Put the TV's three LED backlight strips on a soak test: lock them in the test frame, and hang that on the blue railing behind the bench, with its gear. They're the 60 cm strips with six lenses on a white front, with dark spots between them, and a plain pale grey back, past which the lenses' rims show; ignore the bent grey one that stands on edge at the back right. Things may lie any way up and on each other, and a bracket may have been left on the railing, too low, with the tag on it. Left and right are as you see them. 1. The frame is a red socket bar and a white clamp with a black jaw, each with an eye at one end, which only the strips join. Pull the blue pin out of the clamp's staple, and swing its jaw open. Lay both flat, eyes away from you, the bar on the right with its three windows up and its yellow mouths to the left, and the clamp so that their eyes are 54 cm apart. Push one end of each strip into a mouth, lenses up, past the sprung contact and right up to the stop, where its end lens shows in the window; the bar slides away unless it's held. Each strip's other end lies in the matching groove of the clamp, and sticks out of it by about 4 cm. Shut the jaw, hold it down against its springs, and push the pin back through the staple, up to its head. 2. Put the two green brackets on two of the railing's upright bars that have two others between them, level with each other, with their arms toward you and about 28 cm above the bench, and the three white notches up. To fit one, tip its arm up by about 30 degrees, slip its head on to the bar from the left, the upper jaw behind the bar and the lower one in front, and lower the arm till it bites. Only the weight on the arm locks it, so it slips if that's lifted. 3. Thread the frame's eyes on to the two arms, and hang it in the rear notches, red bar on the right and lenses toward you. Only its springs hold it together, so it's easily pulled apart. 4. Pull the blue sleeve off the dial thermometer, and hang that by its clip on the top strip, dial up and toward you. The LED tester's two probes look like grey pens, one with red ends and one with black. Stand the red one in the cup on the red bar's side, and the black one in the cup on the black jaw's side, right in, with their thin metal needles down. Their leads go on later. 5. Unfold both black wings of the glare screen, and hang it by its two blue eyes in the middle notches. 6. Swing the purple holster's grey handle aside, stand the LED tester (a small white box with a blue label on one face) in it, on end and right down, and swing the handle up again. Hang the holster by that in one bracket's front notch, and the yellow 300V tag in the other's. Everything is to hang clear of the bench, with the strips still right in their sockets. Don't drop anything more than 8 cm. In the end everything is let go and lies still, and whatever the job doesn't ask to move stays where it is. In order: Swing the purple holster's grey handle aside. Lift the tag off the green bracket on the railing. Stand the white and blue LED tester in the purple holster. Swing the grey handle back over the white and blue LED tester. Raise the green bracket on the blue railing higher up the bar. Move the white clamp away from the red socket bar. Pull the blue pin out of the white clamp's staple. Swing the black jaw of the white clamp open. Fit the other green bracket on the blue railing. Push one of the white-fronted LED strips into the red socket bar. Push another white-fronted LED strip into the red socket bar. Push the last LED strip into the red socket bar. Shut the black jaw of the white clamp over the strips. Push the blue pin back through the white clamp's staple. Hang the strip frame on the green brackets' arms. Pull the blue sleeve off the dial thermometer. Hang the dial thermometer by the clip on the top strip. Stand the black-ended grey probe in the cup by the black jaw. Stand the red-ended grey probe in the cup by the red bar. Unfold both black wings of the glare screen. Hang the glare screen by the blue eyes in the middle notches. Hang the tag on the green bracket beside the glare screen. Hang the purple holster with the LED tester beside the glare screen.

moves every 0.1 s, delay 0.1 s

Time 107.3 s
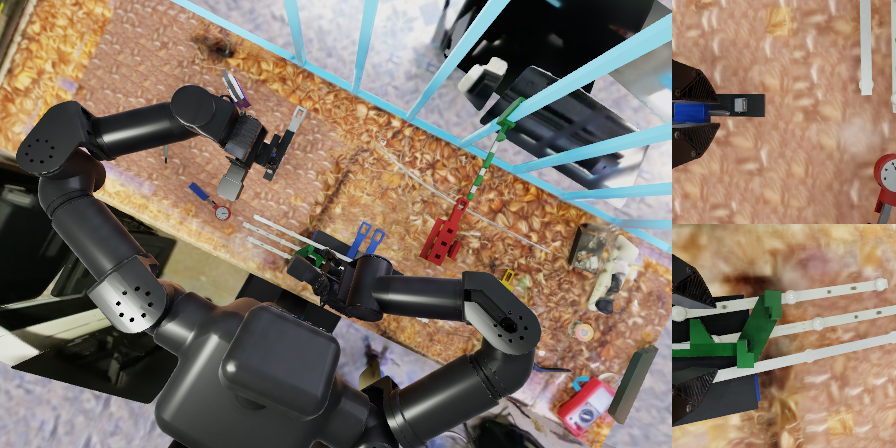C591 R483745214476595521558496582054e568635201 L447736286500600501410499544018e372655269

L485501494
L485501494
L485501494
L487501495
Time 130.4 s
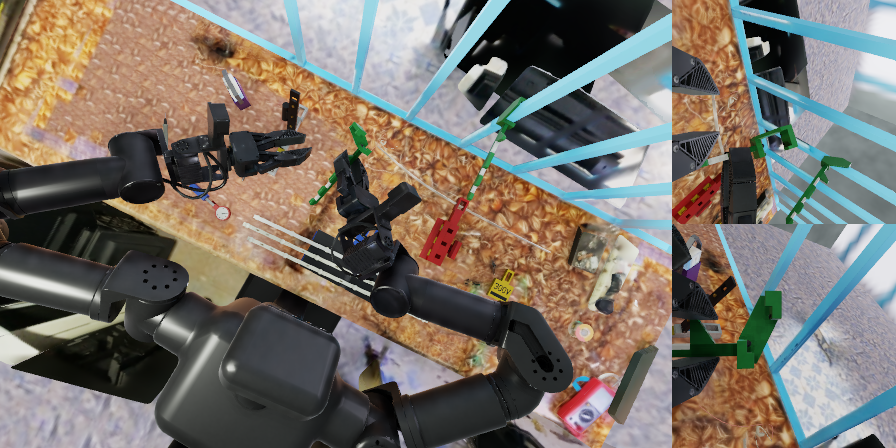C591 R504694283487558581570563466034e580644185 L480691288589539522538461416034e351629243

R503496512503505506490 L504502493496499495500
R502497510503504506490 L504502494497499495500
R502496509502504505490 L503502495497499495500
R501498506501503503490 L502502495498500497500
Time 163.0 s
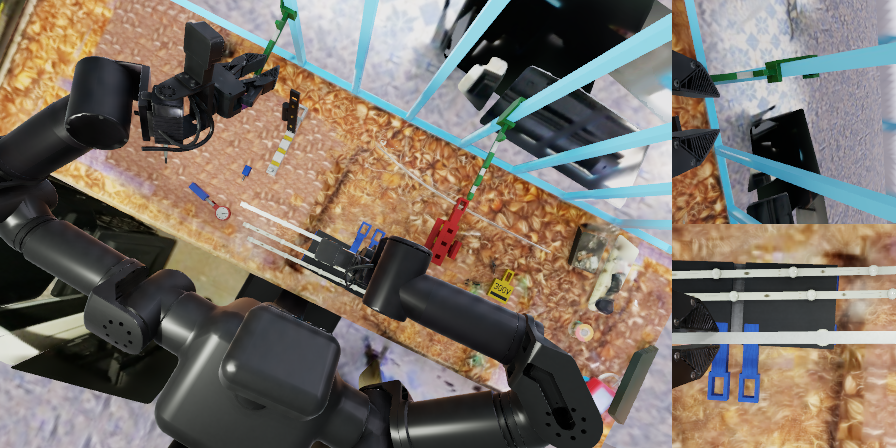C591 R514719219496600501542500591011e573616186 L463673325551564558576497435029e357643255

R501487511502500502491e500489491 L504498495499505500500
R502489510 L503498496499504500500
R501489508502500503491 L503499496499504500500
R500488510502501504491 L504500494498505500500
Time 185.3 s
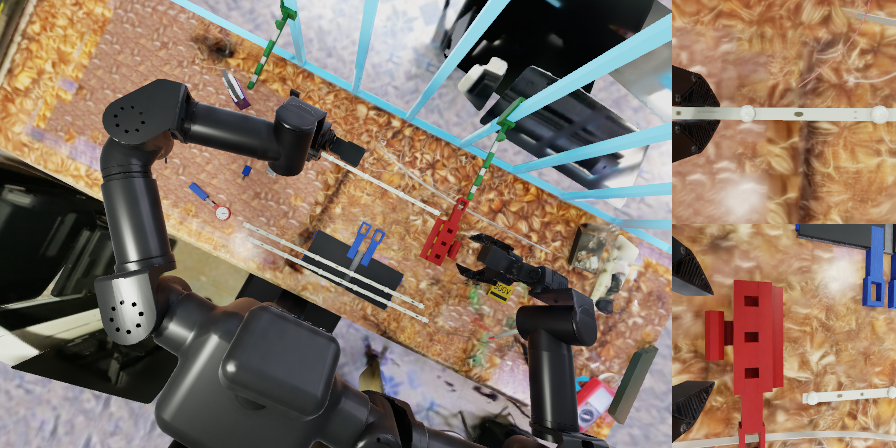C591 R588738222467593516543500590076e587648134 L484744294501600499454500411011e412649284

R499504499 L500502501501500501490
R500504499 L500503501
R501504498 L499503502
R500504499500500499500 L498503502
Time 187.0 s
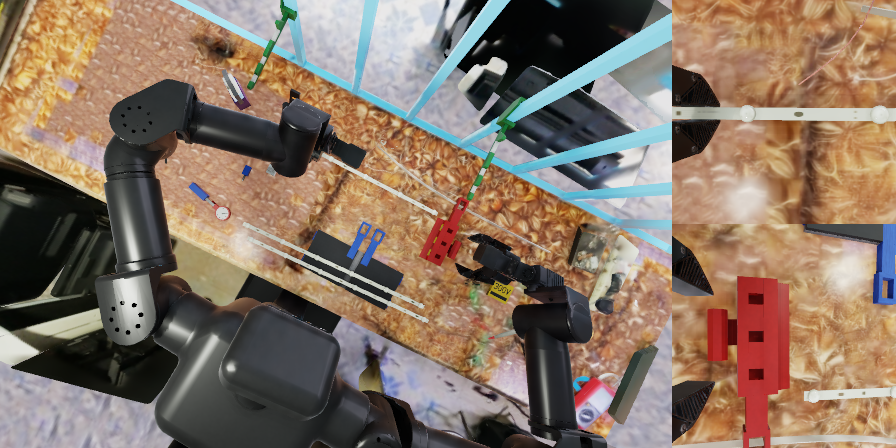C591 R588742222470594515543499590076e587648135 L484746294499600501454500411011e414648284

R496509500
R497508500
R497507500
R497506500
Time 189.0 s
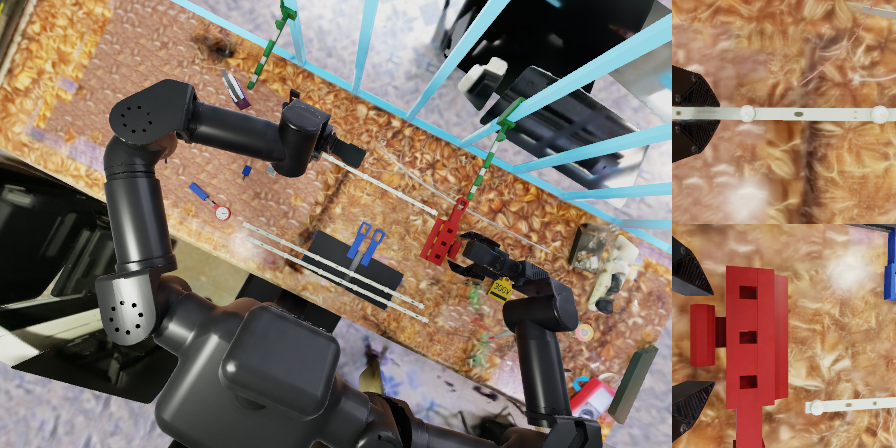C591 R586749223470594515543500590076e588650138 L484746294499600501454500411011e414648284

R498502500
R499502499
hold
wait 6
R500500500500500501460
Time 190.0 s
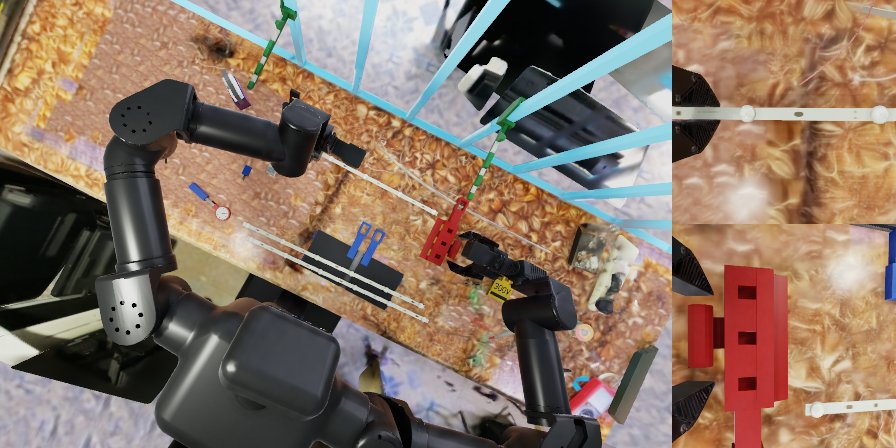C591 R586750223470594515543500590076e588650139 L484746294499600501454500411011e414648284

R500500500500500501460
R500500500500500500460
R500500500500500500460
R500500500500500500460
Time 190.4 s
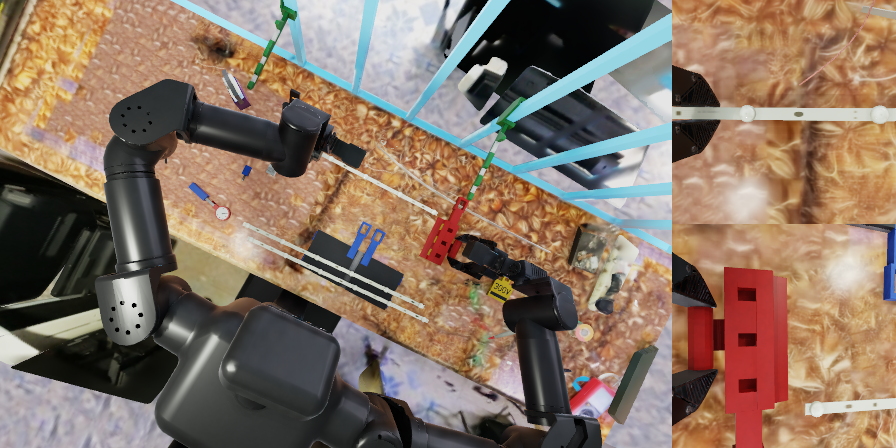C591 R586750223469594515543500590056e588650139 L484746294499600501454500411011e414648284

R500500500500500500460
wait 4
R499500503
R499500505
R499500507
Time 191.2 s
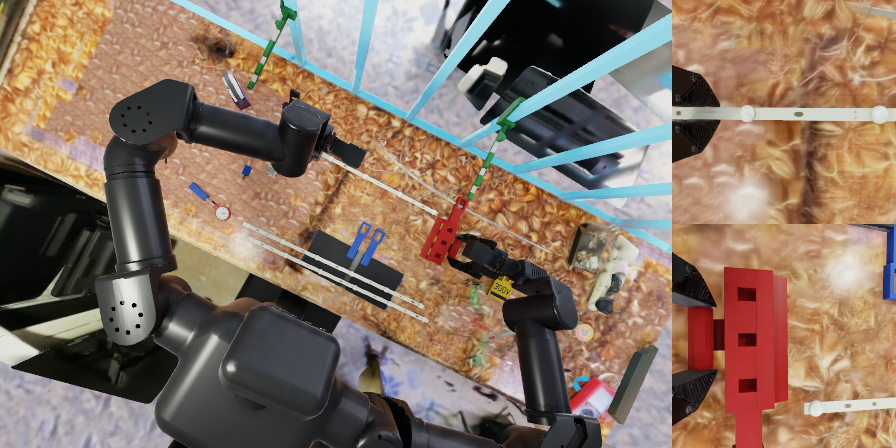C591 R585750223469594515543500590056e588650139 L484746294499600501454500411011e414648284

R499500506
R499500506500501500490
R499499505
R500500505
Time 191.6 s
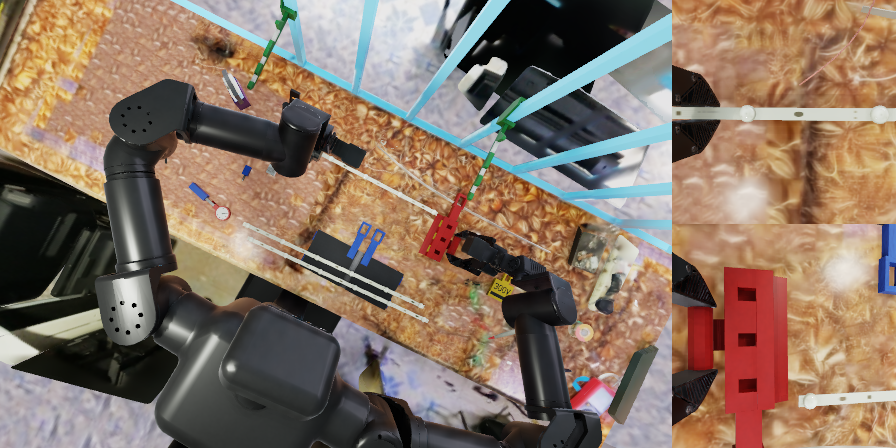C591 R585750226468594515544500590056e588650141 L483746294499600501454500411011e414648284

R500500504
R500500504
R500499504
R500499504500501500490
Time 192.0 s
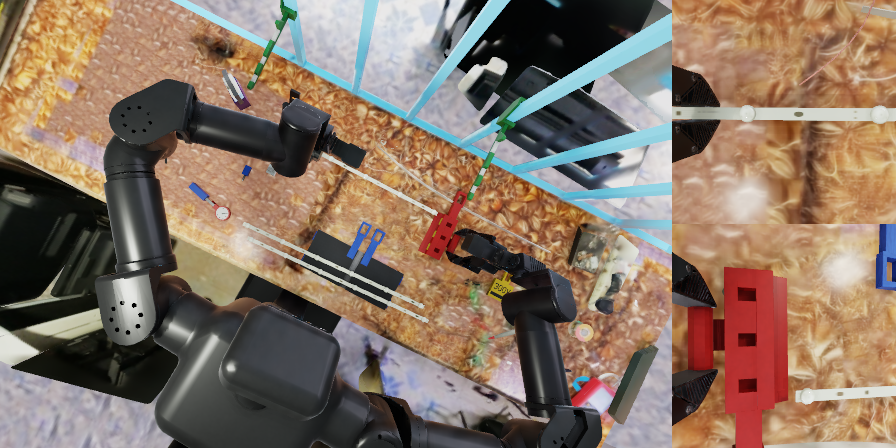C591 R585750227468594515544500590056e588650143 L483746294499600501454500411011e414648284

R500500503
R500500503
R500499503
R500499503
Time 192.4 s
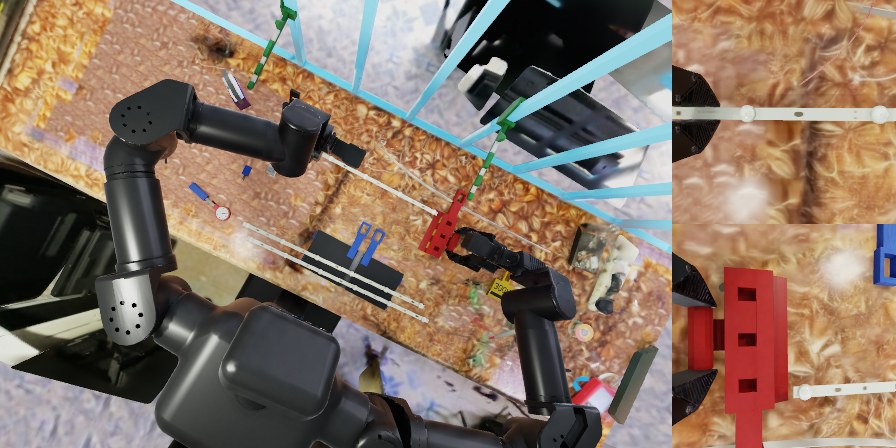C591 R584750228468594515544500590056e588650143 L483746294499600501454500411011e414648284

R500500503
R500500503
R500499503
R500499503
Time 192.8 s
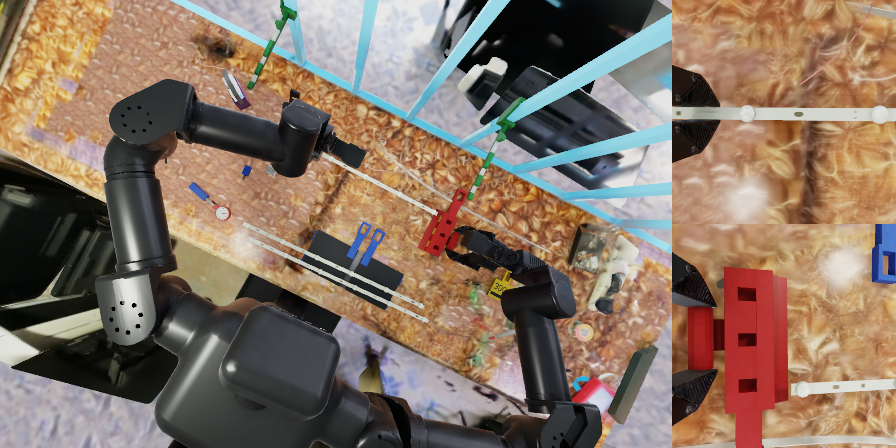C591 R584750229468594515544500590056e588650144 L483746294499600501454500411011e414648284

R500499504500501500490
R500499503
hold
hold
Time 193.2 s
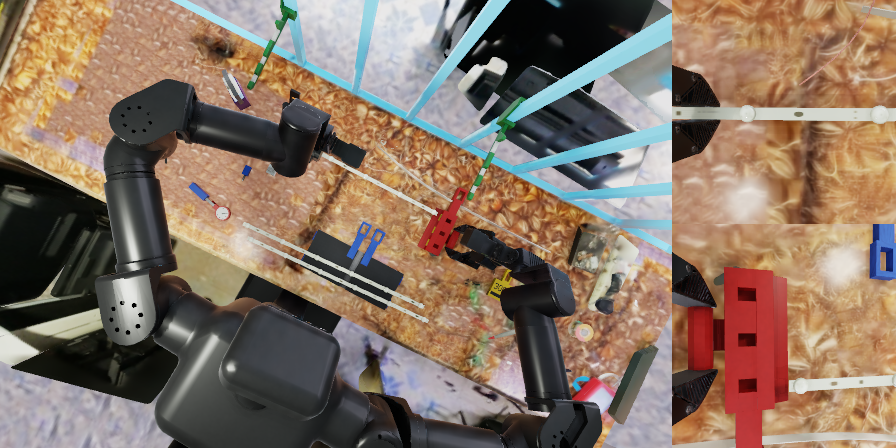C591 R584750230468594515545500589056e588650145 L483746294499600501454500411011e414648284

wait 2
L501500500
L502501499
L502502499
L502502499
L502502499
L503502498
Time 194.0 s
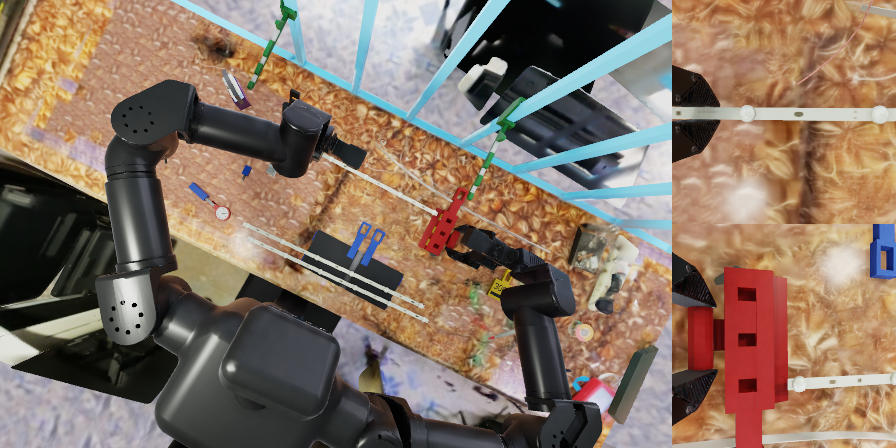C591 R584750230469594515545500589056e588650145 L484747294499600501454500411011e414649284

L503502498
L502501498
L502501499
L503501499
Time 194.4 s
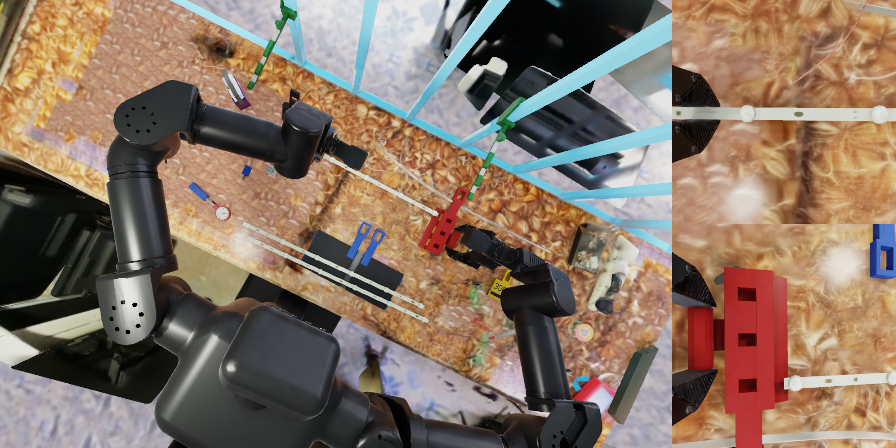C591 R584750230469594515545500589056e588650145 L485747294499600501454500411011e415649284

L503502498e506497500
L503502498e506496500
L503500500
L503500500
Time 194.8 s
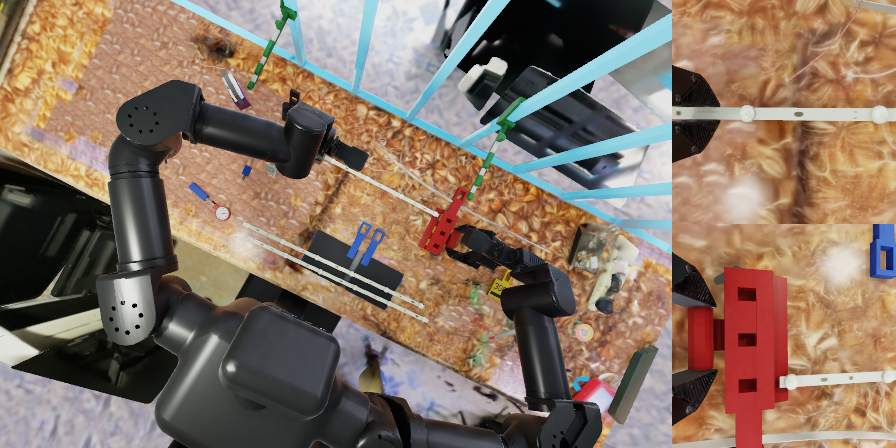C591 R584750230469594515545500589056e588650145 L485748293499600501454500411011e416648284

L503501499
L503501499
L503501498
L503501499
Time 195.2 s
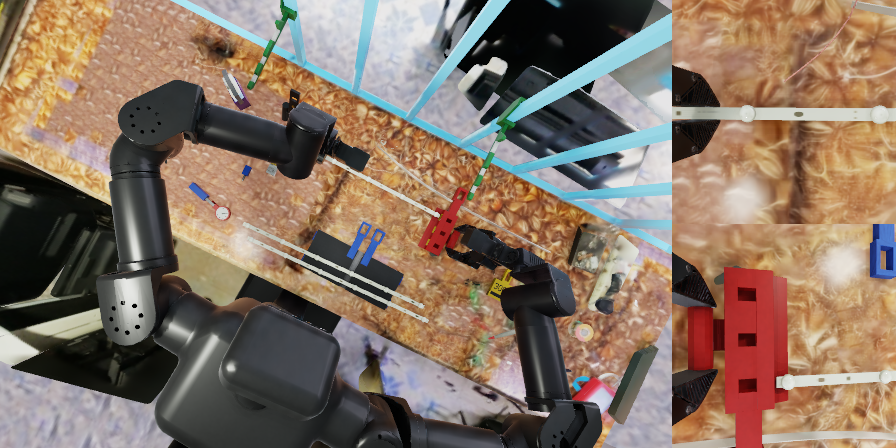C591 R584750230469594515545500589056e588650145 L486748293499600501454500411011e417648284

L503501499
L503501498
L503500498
L503500498
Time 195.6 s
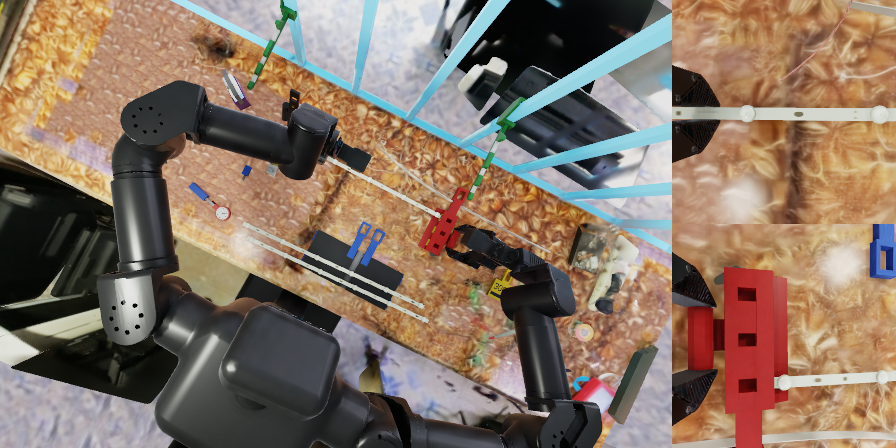C591 R584750230469594515545500589056e588650145 L487748292499600501454500411011e418649284

L503500499
L503501499
L503501499
L503500498e506496500
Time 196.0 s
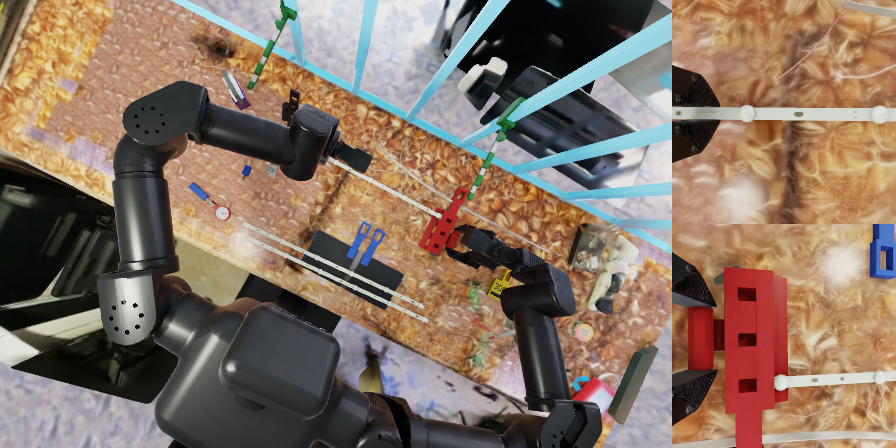C591 R584750230469594515545500589056e588650145 L488748292499600501454500411011e419649284

L503500498e506495500
L504499501
L504500500
L504500499
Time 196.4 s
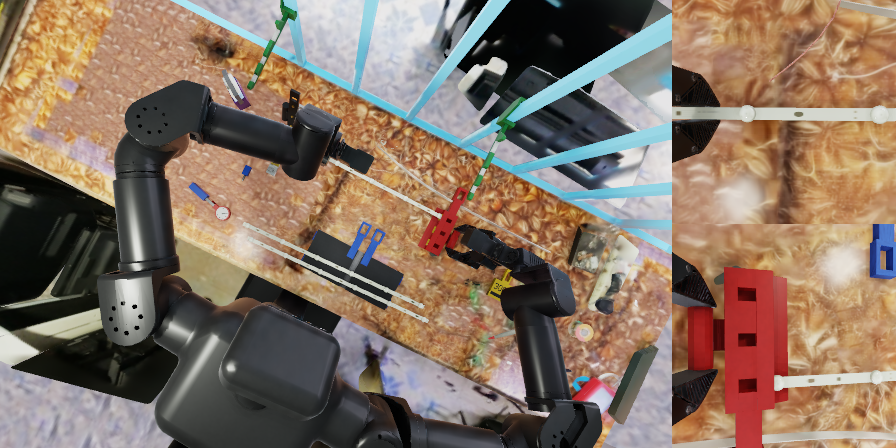C591 R584750230469594516545500589056e588650145 L488748291499600501454500411011e420648284

L503500499
L503500499
L503500498
L504500498
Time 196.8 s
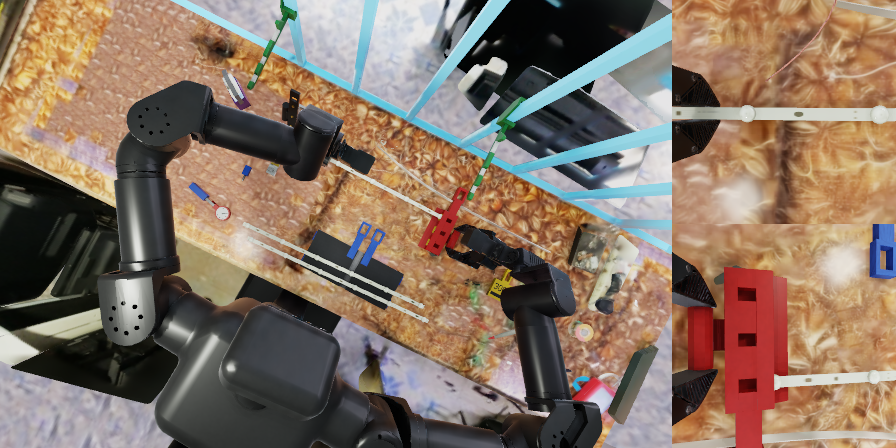C591 R584750230469594516545500589056e588650145 L489748291499600501454500411011e421648284

L505500498
L505500498
L505500498
L506500498
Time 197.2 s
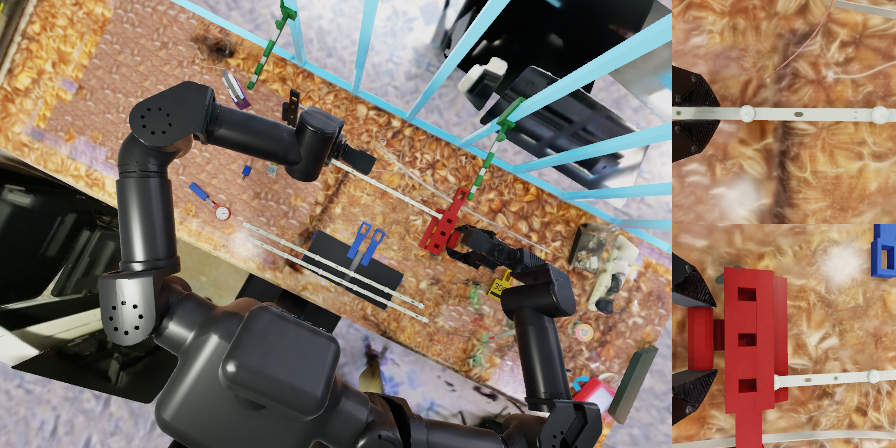C591 R585750230469594516546500589056e588650145 L489748291498600501455500411011e422648284

L506500498e507496500
L505500498e506495500
L504498500
L504499500
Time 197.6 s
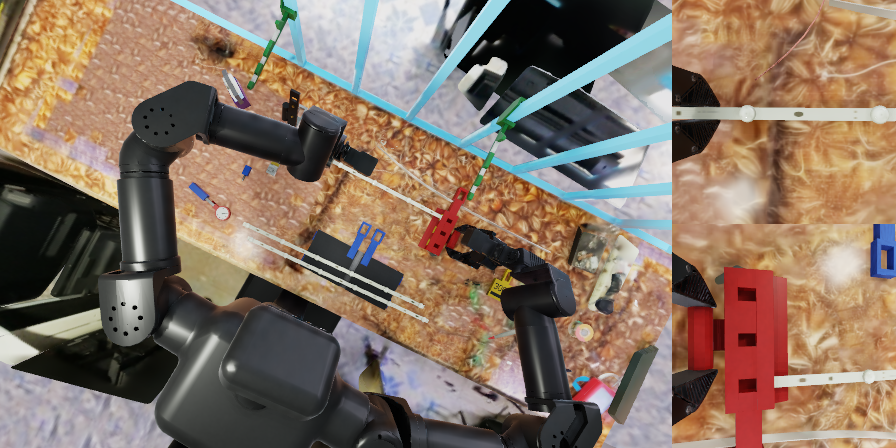C591 R584750230469594516545500589056e588650145 L491748290498600501455500411011e423647284

L504500499
L505500499
L505500498
L504500498
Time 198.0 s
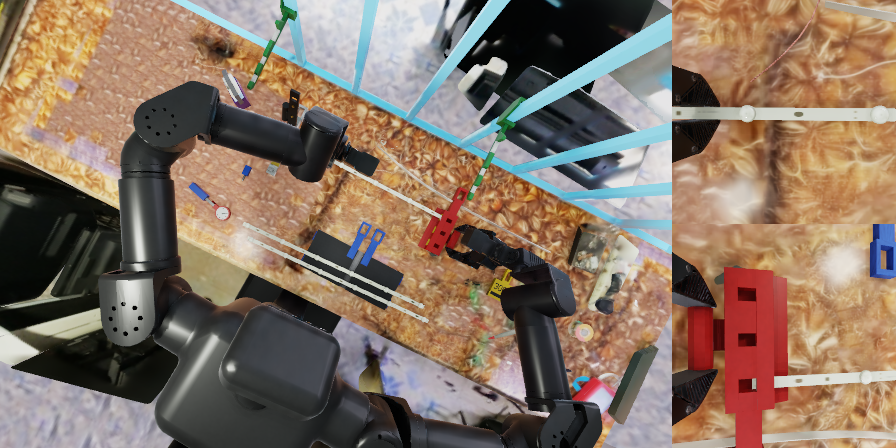C591 R584750230469594516545500589056e588650145 L491748290499600501454500411011e424647284

L504500498
L504500499
L504500499
L504500498
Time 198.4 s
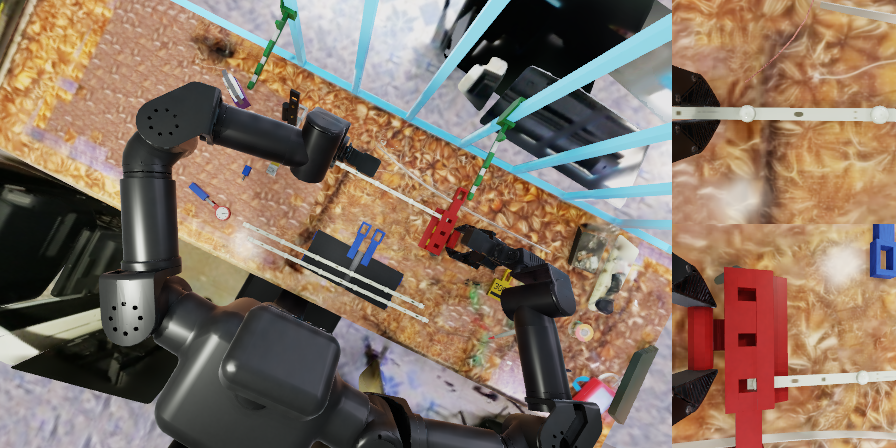C591 R584750230469594516545500589056e588650145 L492748290499600501454500411011e425647283

L504500498
L504500498e506496499
L504500498e506495499
L505499500
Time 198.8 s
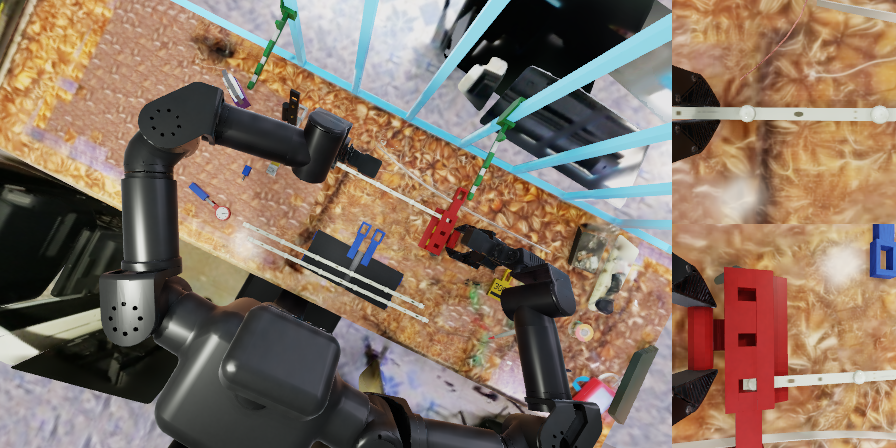C591 R584750230469594516545500589056e588650145 L493748289498600500455500411011e426646283

L505499500
L504500499
L504500499
L504500499
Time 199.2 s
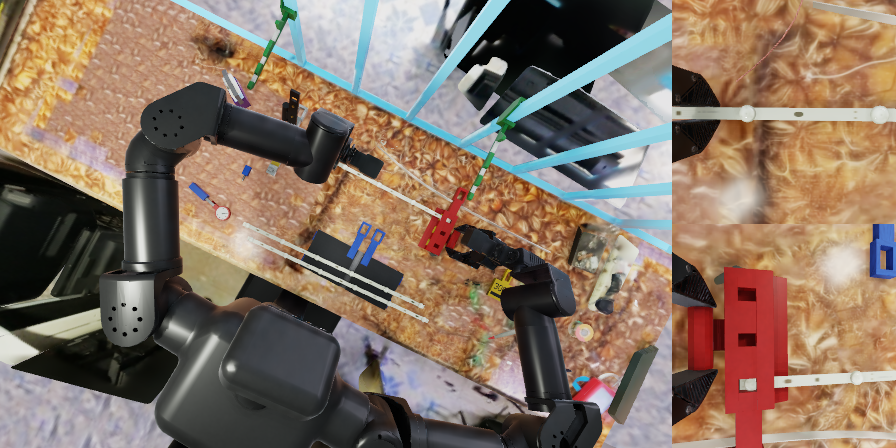C591 R584750230469594516545500589056e588650145 L494748289498600501454500411011e427646283

L504500498
L504500498
L505500498
L505500498
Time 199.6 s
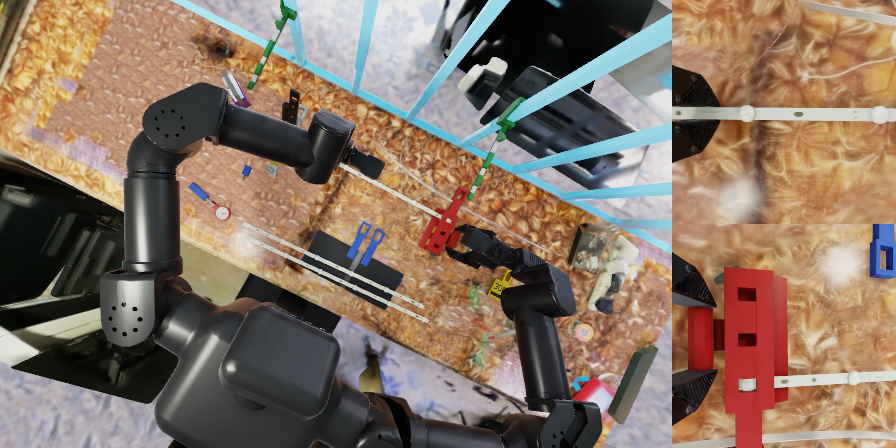C591 R584750230469594516545500589056e588650145 L495748288499600501454500411011e428646283

L504500498
L504500499
L504500499e506496499
L505500498e506495499
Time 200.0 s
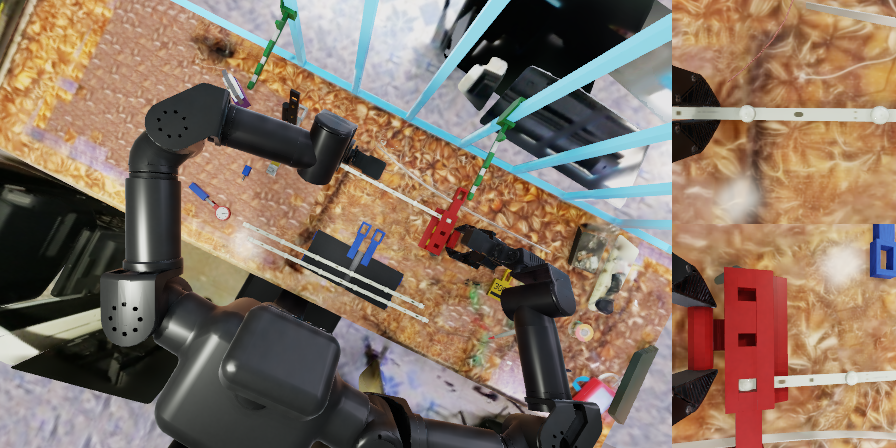C591 R584750230469594516545500589056e588650145 L495748288498600501455500411011e428646283

L506498499
L507498499
L507499498
L508499498
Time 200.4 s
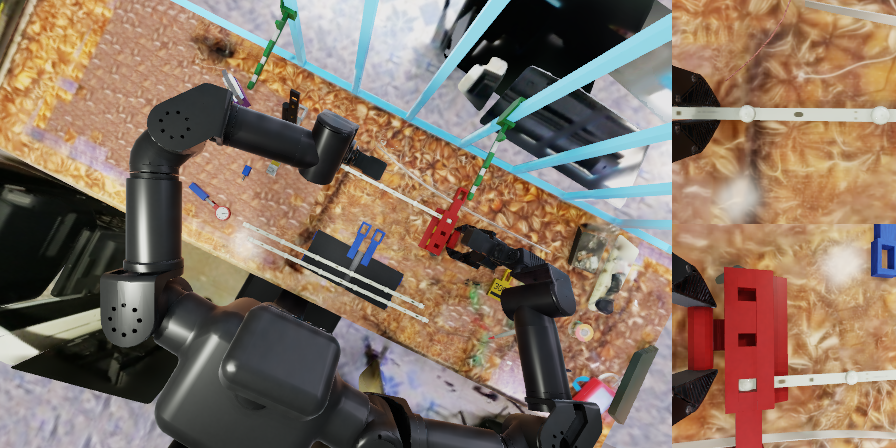C591 R585750230469594516546500589056e588650145 L496749288498600501455500411010e430645283

L508499497
L500500500500500500490
R498500500
R498500500
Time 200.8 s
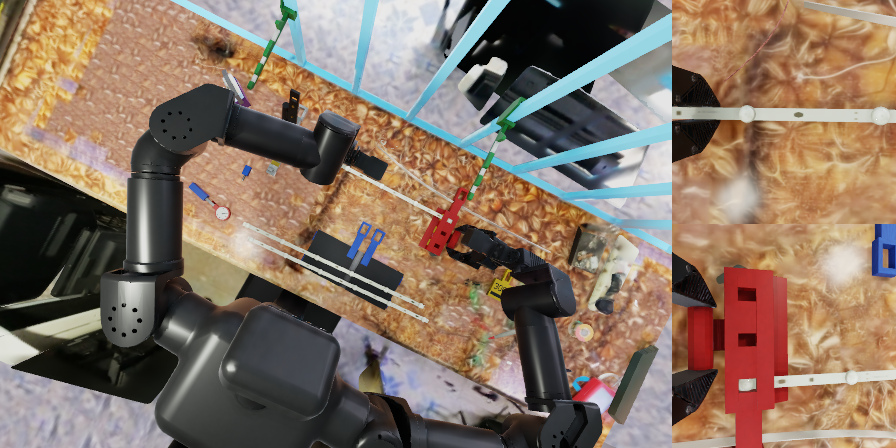C591 R585750230469594516545500589056e588650145 L496749288497600501455500411010e430645283

hold
L502500500
L502501500
L502502500499501499490
L502502500
L502502499499501498490
L502502499
L502502499
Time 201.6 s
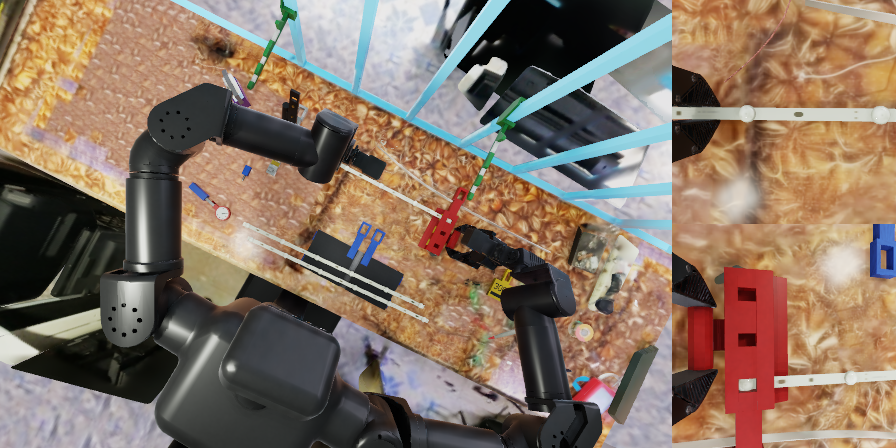C591 R584750230469594516545500589056e588650145 L495750288498600500454499411010e429645283

L503501499
L503501499
L503501499
L503500499
L503500499
L503500499
L503500499
L503500499
L502500499
L502500499
L502500499
L502499499500500499514
L502499499500500499510
L502499499499500499508
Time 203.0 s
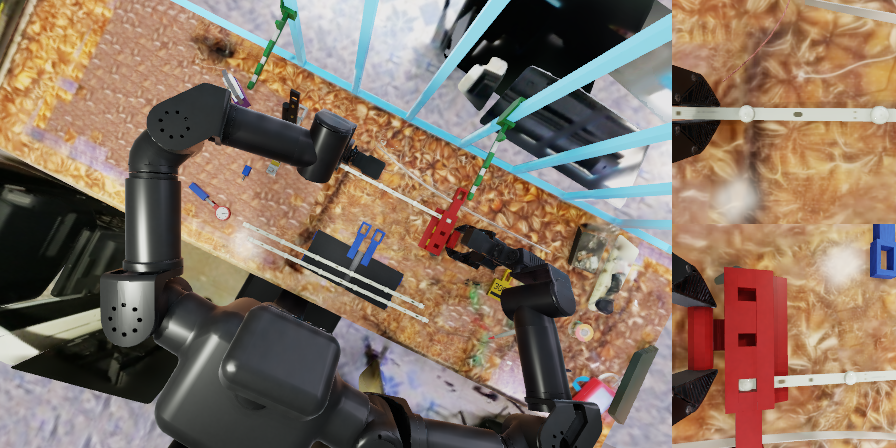C591 R584750230468594516545500589056e588650145 L497750288500600500454500411018e429646283

L498501500
L497501501
L497501501
L497501501
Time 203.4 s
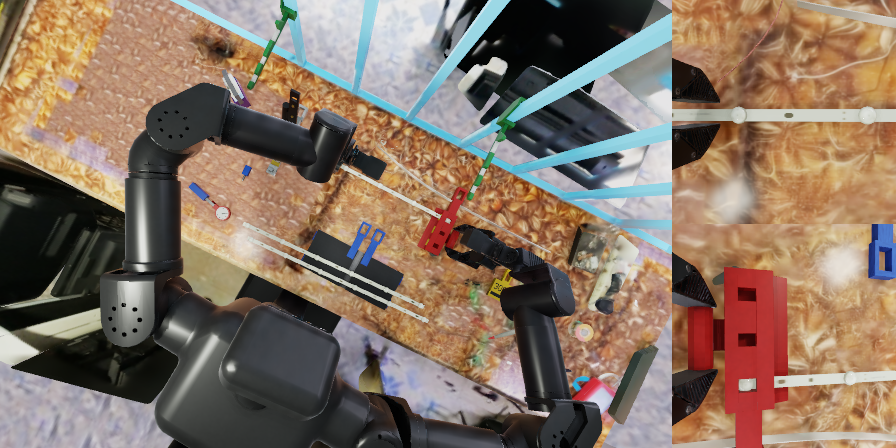C591 R584750230468594516545500589056e588650145 L497750287501600499454500411019e428646283

L497501501
L498501501
hold
hold
hold
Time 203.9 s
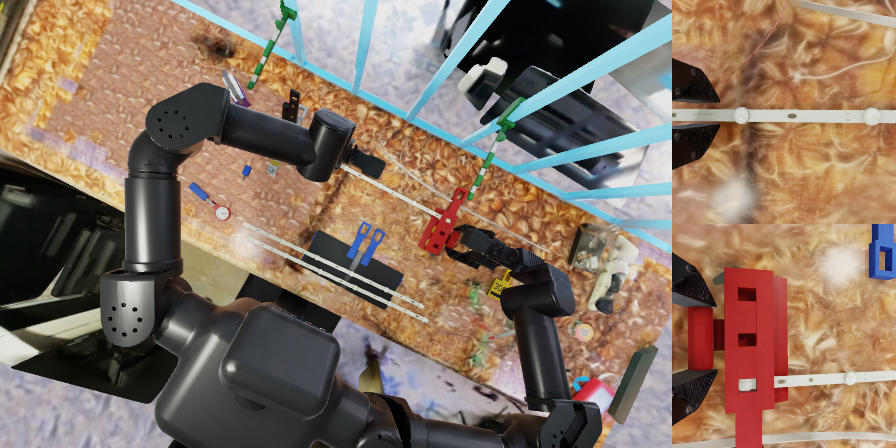C591 R584750230468594516545500589056e588650145 L496750288500600499454499411019e428645283

hold
L497481493
L496462487
L500466487
L501482489
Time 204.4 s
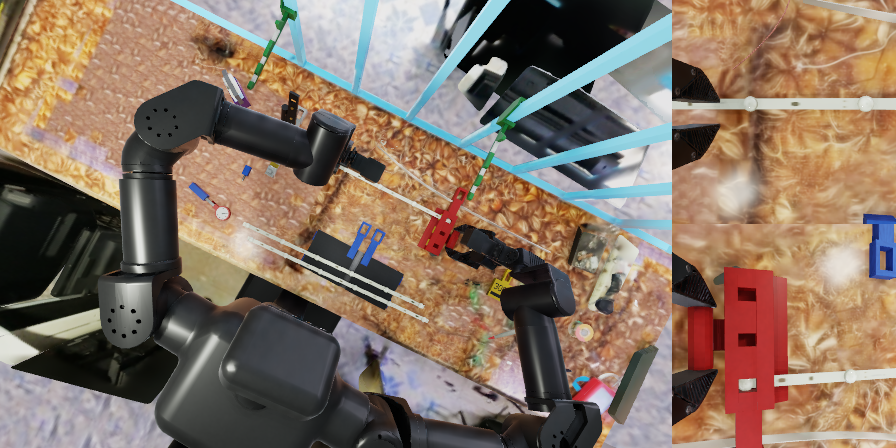C591 R584750230469594516545500589056e588650145 L495741284500600499454499411019e427642283

L497492487
L498492487
L497493487
L497493486
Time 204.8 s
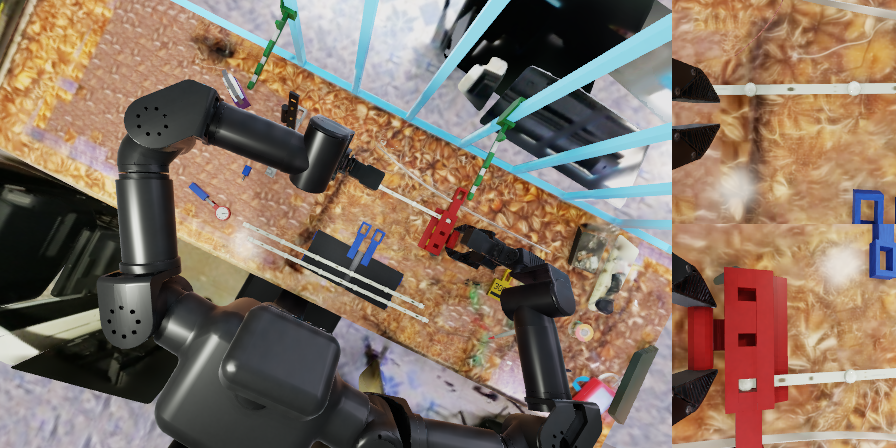C591 R584750230469594516545500589056e588650145 L494738279500600499454499411019e426641283

L497493486e502490499
L500496491e503486498
L500495495
L498495491
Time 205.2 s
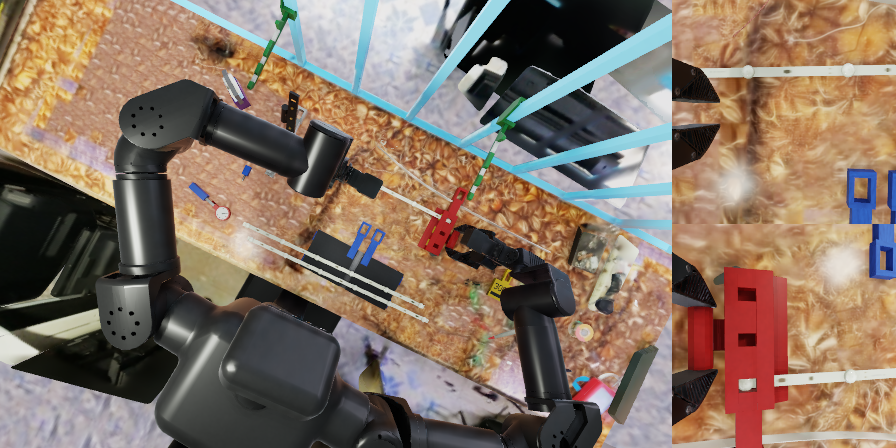C591 R584750230469594516545500589056e588650145 L492736275500600499455499411019e426638283

L497496486
L497497485e503490498
L497497485500499500500e504485498
L497494490
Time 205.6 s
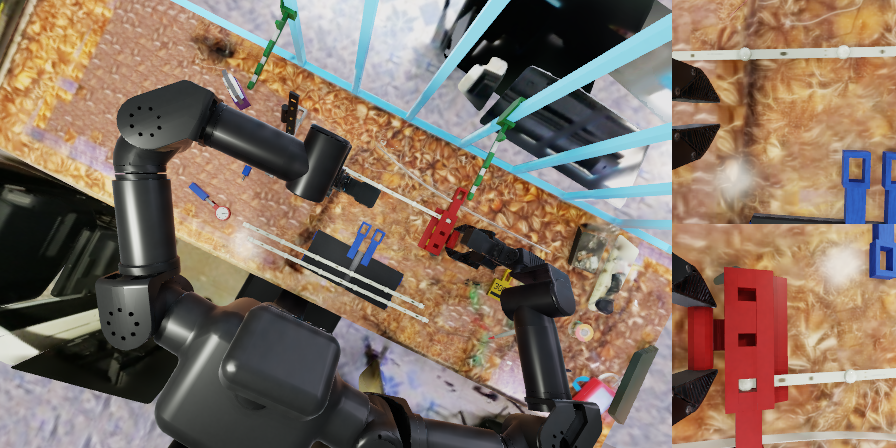C591 R584750230469594516545500589056e588650145 L491735269500600498455498411019e426637283

L498494488
L499497491
L499498491e504485497
L497498487e504482496
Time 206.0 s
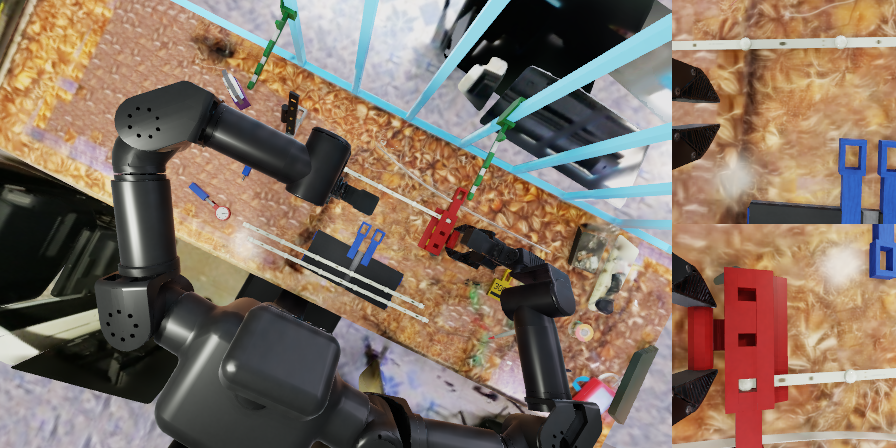C591 R584750230469594516545500589056e588650145 L490734264500600498456498410019e427634282

L497496490
L498497488
L497498486
L497497485e504489497
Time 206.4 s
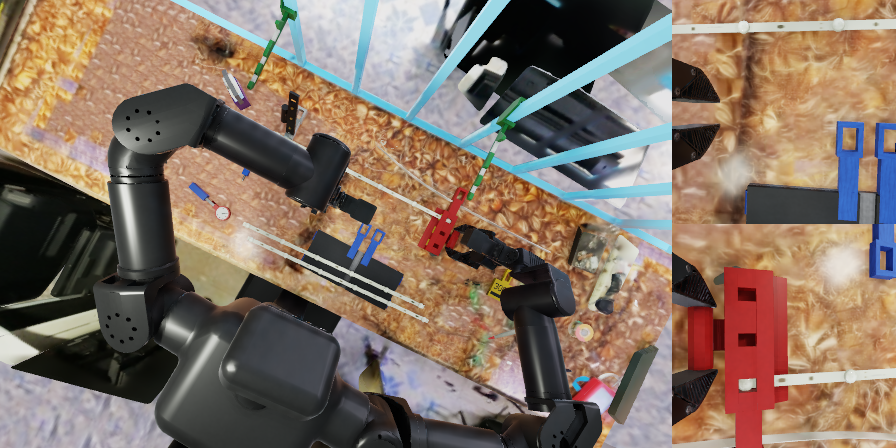C591 R584750230469594516545500589056e588650145 L488734260499600499456499410019e428630281

L498497485e504487496
L498497493
L498499492
L497499488
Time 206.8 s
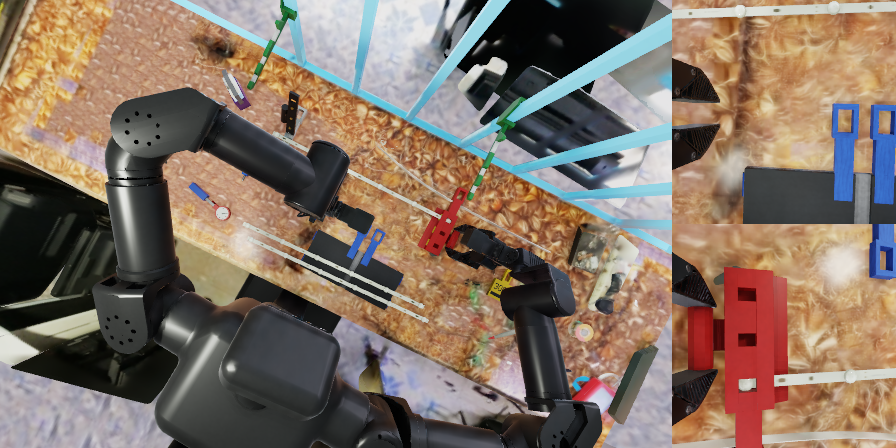C591 R584750230469594516545500589056e588650145 L487733255500600500456499410019e430627280

L496499485
L497499486
L497500486501500500500
L497500486
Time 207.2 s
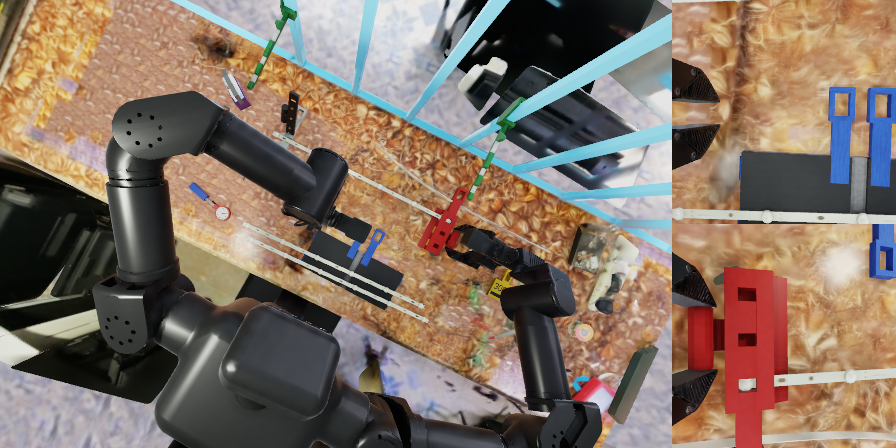C591 R584750230469594516545500589056e588650145 L485733249500600500456499410019e431626280

L496499485
L498499491
L498500491
L497501488
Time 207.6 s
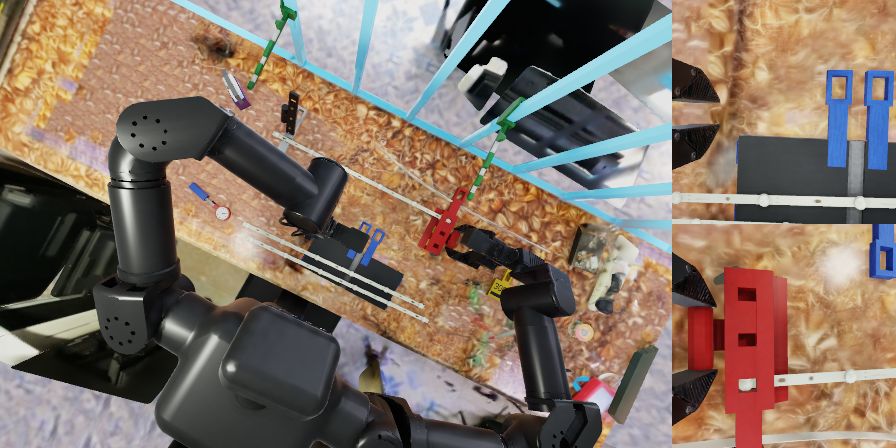C591 R584750230469594516545500589056e588650145 L484733244500600500456500410019e433625279

L496501485
L496501486500499500500
L496501486
L496501486
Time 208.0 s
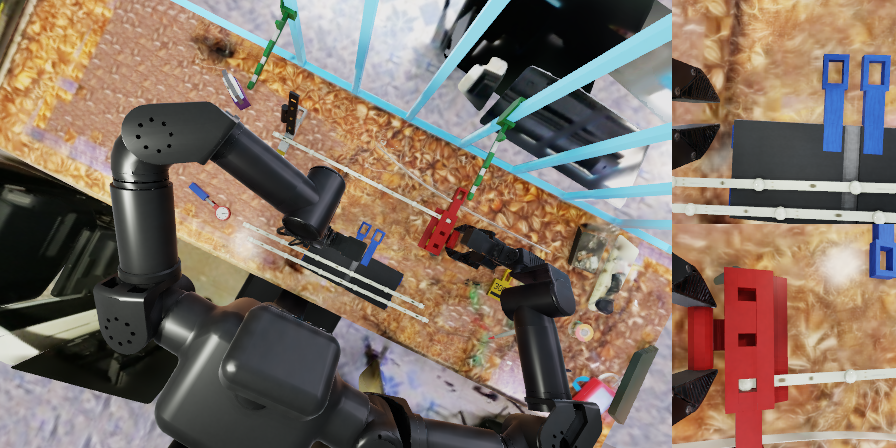C591 R584750230469594516545500589056e588650145 L483733239500600500457500410019e434624279

L496501485
L497501491
L497502491
L497503489
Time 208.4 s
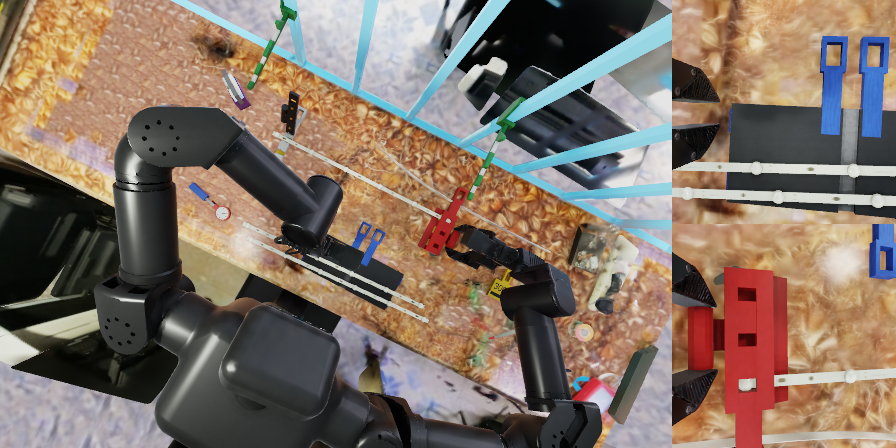C591 R584750230469594516545500589056e588650145 L482734235500600500457500410019e436624278

L495504485
L495504485
L495504485
L496504486
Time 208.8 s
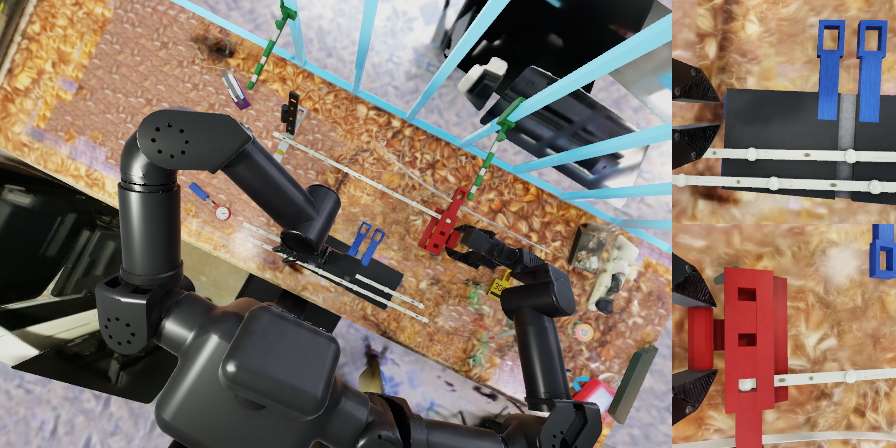C591 R584750230469594516545500589056e588650145 L480735229500600500457500410019e439625278

L496504486e505509501
L496503490e503510502
L497504490
L498505492
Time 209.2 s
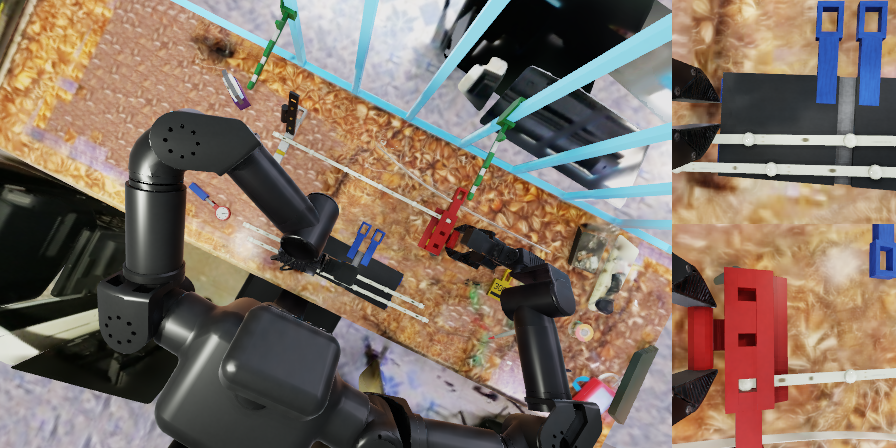C591 R584750230469594516545500589056e588650145 L479737225500600500457500410019e441628278

L498506492
L497506493
L497506494e501512502
L498505495e500513503
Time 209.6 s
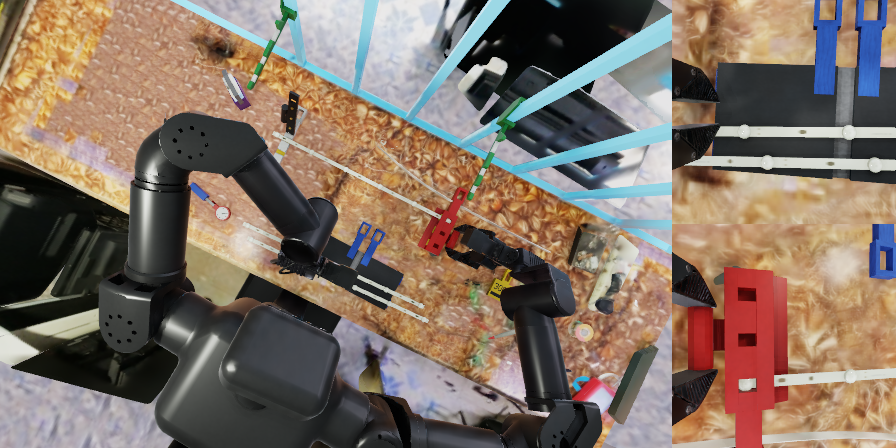C591 R584750230469594516545500589056e588650145 L479739223500600501457501410019e442630278

L498505493
L499504495
L499503496
L499503497
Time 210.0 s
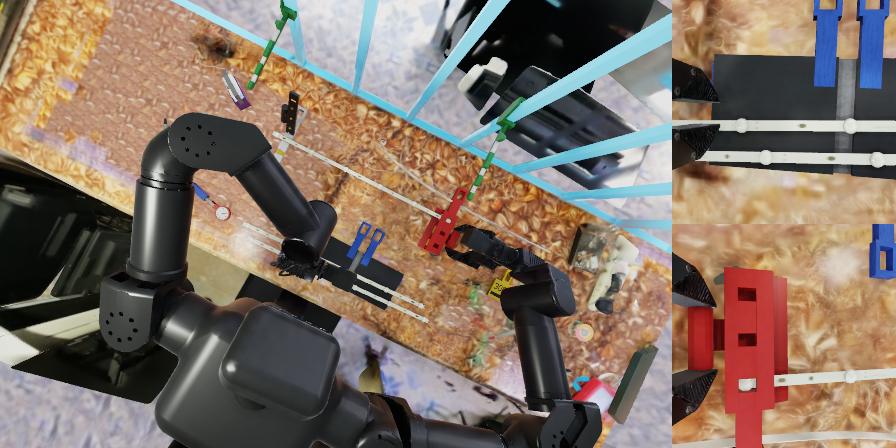C591 R584750230469594516545500589056e588650145 L478741222500600500457500410019e443633278

L499503497
L499503496e499510502
L499502497e498511502
L499502496
